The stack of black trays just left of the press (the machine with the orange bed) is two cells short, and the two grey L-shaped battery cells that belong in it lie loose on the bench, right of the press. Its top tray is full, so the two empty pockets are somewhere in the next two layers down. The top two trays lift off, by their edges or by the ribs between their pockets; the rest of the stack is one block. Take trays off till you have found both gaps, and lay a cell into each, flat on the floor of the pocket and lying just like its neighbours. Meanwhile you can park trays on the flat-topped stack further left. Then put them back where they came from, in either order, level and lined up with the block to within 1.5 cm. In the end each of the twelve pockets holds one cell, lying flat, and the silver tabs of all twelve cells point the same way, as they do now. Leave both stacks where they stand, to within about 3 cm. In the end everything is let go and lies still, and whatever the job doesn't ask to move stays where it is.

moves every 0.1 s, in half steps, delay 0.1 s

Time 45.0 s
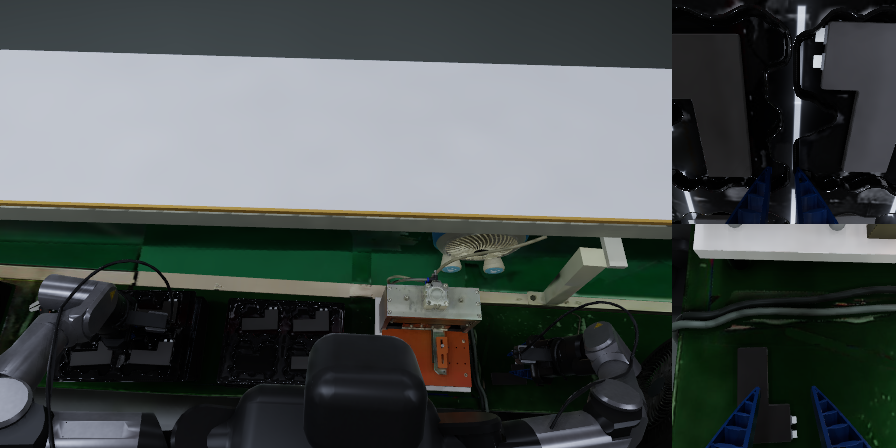C565 R625830295453588502500498600039e626724257 L385788309500600499499499400017e386685254

R506528464e495518491
R503510484e499506494
R503502496
hold
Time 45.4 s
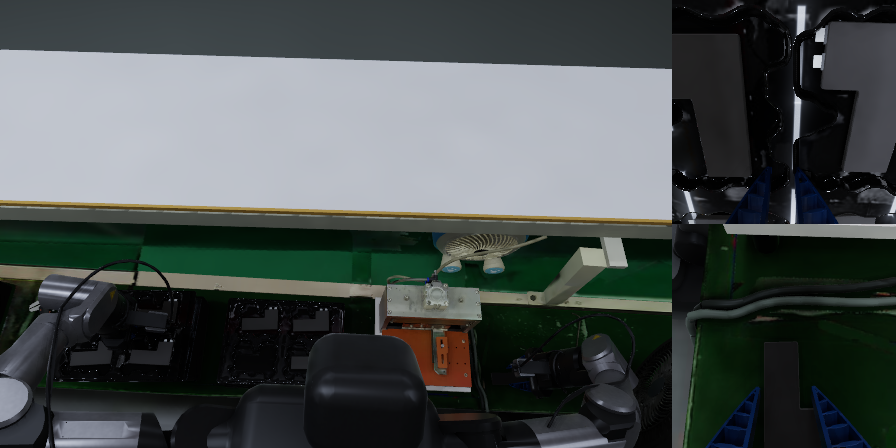C565 R625835290453588500499500600039e625728255 L385788309500600499499499400017e386685254

R504502499
R504502499
hold
hold
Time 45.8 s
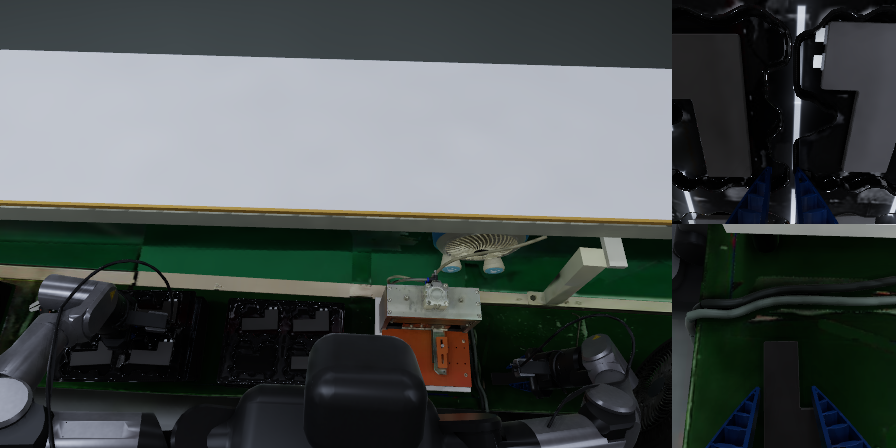C565 R626835290453588500499500600039e625728255 L385788309500600499499499400017e386685254

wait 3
R500502498500500500507
R500506498500500500507
R501508496
R500506498
R500506498
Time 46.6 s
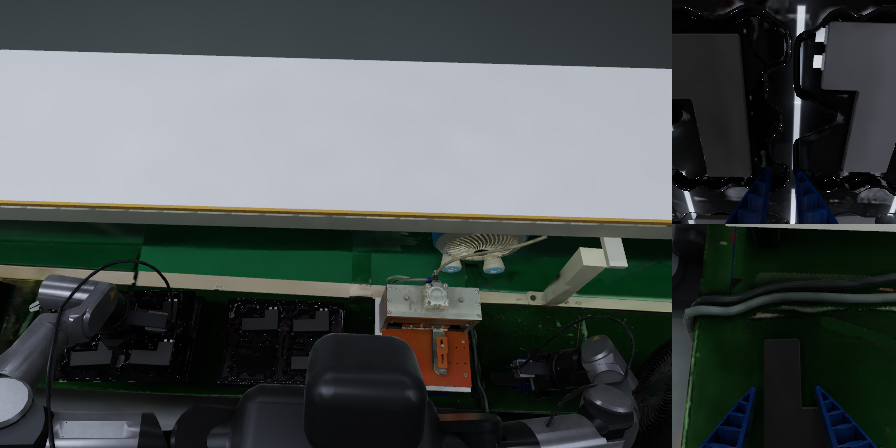C565 R626836289453588500499500600046e624729255 L385788309500600499499499400017e386685254

R500506498
R498506500
R498506500
R500506500
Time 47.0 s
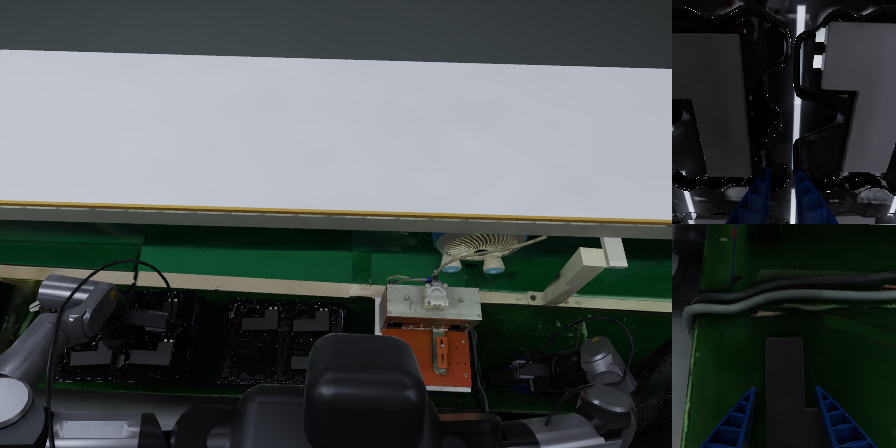C565 R626838289453588500499500600046e624730256 L385788309500600499499499400017e386685254

R500508500
R500506500
R498506500
R500506500
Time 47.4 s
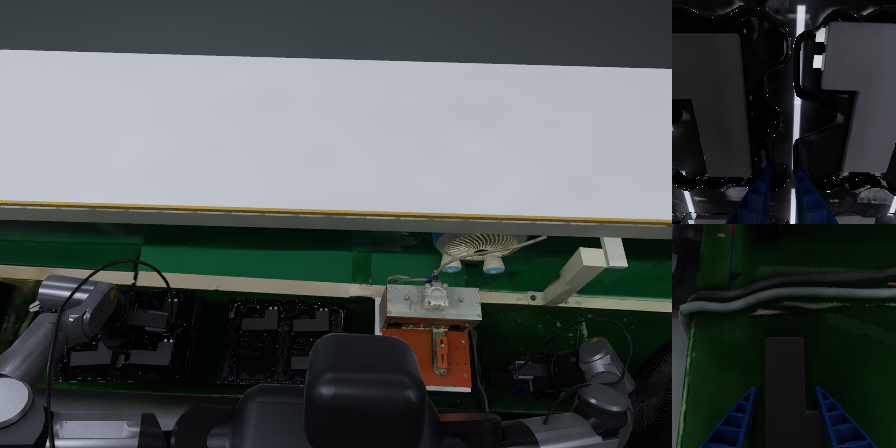C565 R626839289453588500499500600046e623732256 L385788309500600499499499400017e386685254

R500504500
R500504500
R498506500
R498506500
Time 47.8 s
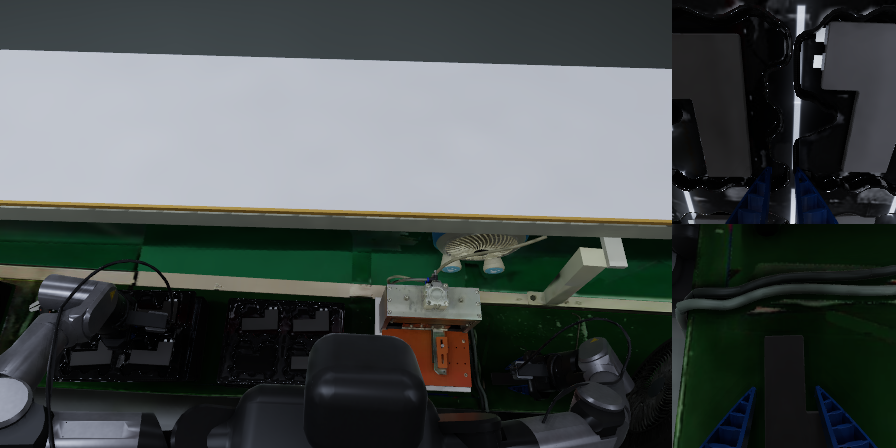C565 R626840289453588500499500600046e622733257 L385788309500600499499499400017e386685254

hold
R500500500
hold
hold
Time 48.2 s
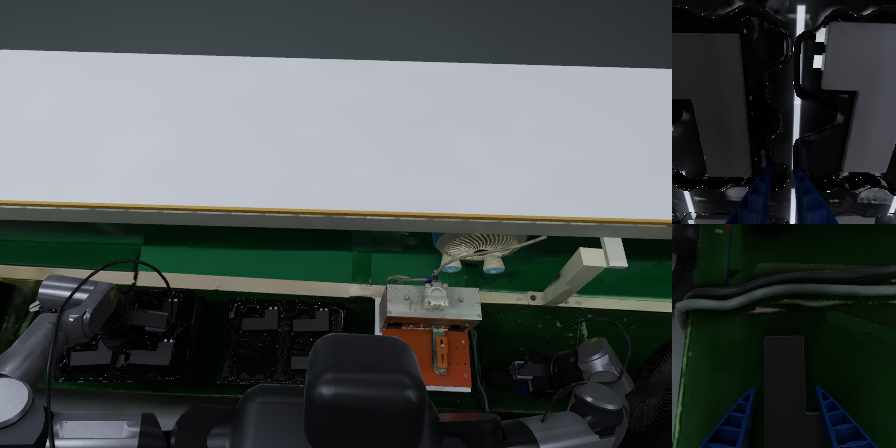C565 R626840289453588500499500600046e622733257 L385788309500600499499499400017e386685254

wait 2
R500500500500500500495
R500500500500500500495
R502500500500500500490
R500500500500500500490
R500500502500500500490
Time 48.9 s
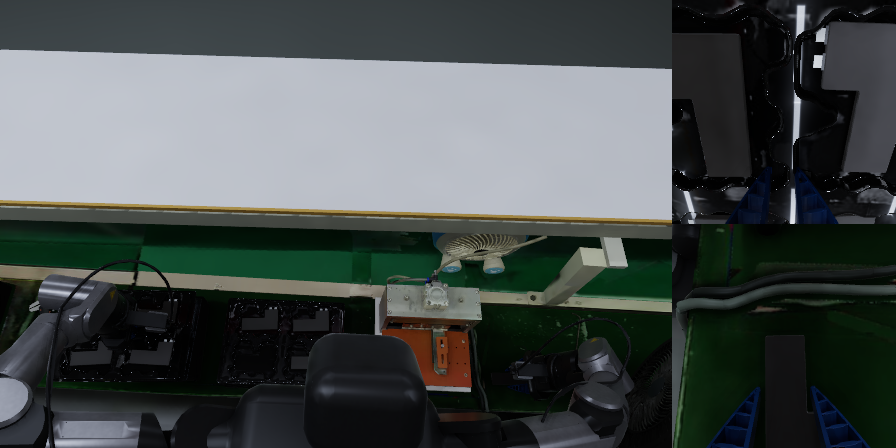C565 R626840289453588500499500600036e622733257 L385788309500600499499499400017e386685254

R500500502500500500490
R500500502500502500490
R500500500500502500495
R500500500500500500495
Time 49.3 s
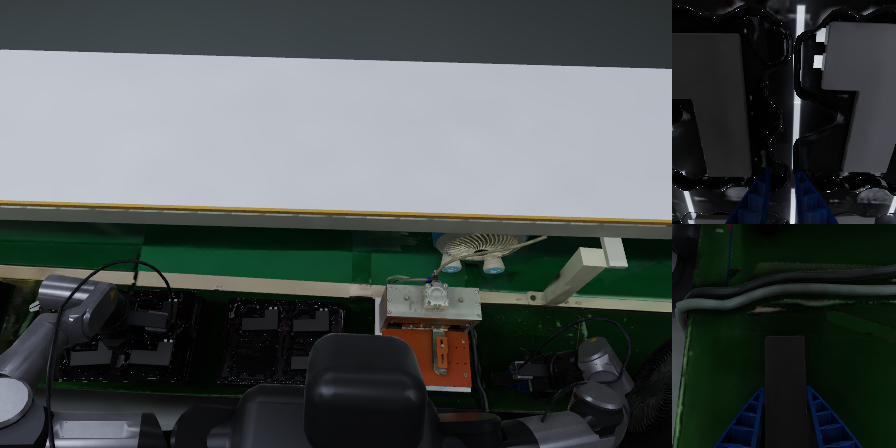C565 R626840289453588500499500600031e623733257 L385788309500600499499499400017e386685254

R498470500500500500495
R498440500498500502505
R496410499495498503500
R488394502493496503500
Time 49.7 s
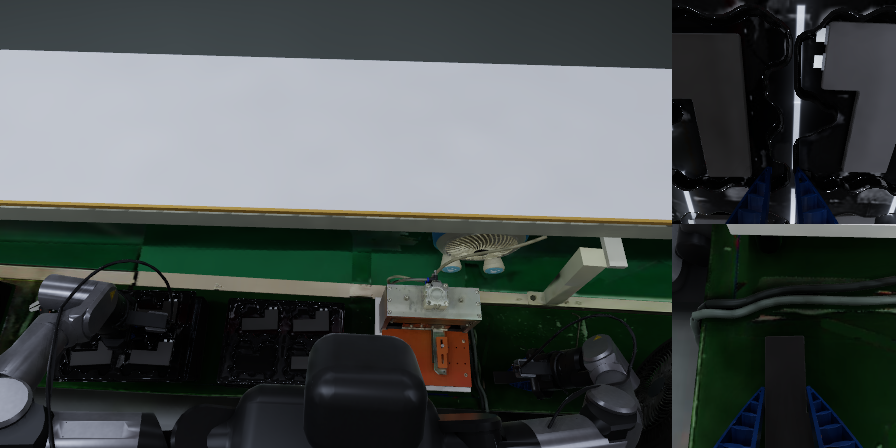C565 R626832289452588498499501600031e625725255 L385788309500600499499499400017e386685254

R477388504493494503500
R467390505493494505500
R452396508493496505500
R444400511493496503500
